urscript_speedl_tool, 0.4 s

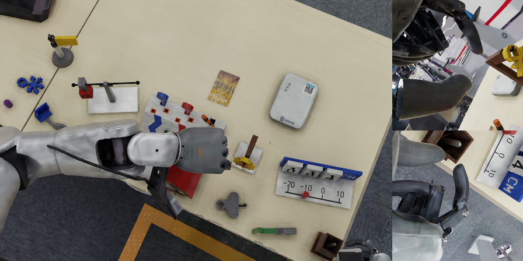R 309 1119 67, -63 65 43, 42 -18 89, 13, tips -39 153 33, -10 163 83, -19 121 31, -40 123 35, -59 115 34. L 29 1029 239, 18 87 46, -97 10 20, 32, tips 44 -119 89, 41 -157 120, 16 -111 61, -1 -116 67, -23 -112 66. Camera 1228, 0 96 28, 100 0 0

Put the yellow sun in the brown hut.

speedl(in_tool([0.000, 0.000, 0.000, 0.00, 0.00, 0.00]), a=5) # right
rq_move(192) # right
set_thumb([0.000, 0.000, 0.000]) # right
set_index([0.000, 0.000, 0.000]) # right
set_middle([0.000, 0.000, 0.000]) # right
set_ring([0.000, 0.000, 0.000]) # right
set_little([0.000, 0.000, 0.000]) # right
speedl(in_tool([0.022, -0.074, 0.027, 0.05, -0.20, 0.27]), a=5) # left
rq_move(149) # left
set_thumb([0.000, 0.000, 0.000]) # left
set_index([0.000, 0.000, 0.000]) # left
set_middle([0.000, 0.000, 0.000]) # left
set_ring([0.000, 0.000, 0.000]) # left
set_little([0.000, 0.000, 0.000]) # left
